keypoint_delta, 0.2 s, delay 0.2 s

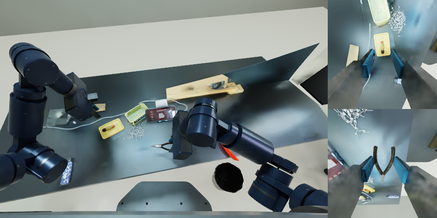R 31 640 225, -25 97 0, -2 0 -100, 37. L -279 550 337, 18 98 7, 40 -1 -92, 31. Base. Head 0 57. Camera 720, 0 84 54, 100 0 0

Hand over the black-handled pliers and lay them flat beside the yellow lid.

R490488522491501464513501502 L500500500498500504501500496 B500500500 E500500
